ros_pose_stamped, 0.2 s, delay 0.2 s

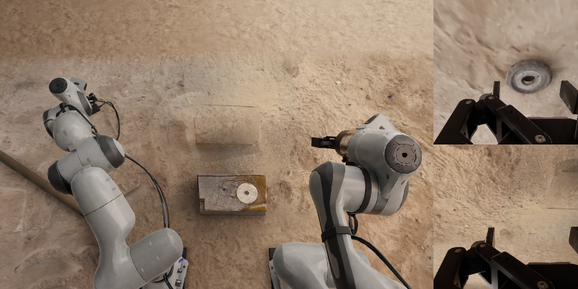R 349 -315 405, 48 -1 -87, 2 100 0, 87. L 719 706 24, 30 19 -93, -54 84 0, 74. Camera 0 10 1162, 41 3 -91, 1 -100 -3
right_pose: {position: {x: 0.3490, y: -0.3154, z: 0.4053}, orientation: {x: 0.011, y: 0.968, z: -0.001, w: 0.250}}
right_gripper: {position: 0.0869}
left_pose: {position: {x: 0.7189, y: 0.7065, z: 0.0241}, orientation: {x: -0.276, y: 0.944, z: 0.049, w: 0.176}}
left_gripper: {position: 0.0735}

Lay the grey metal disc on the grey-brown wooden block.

right_gripper: {position: 0.0876}
left_pose: {position: {x: 0.7191, y: 0.7069, z: 0.0105}, orientation: {x: -0.277, y: 0.943, z: 0.052, w: 0.175}}
left_gripper: {position: 0.0736}
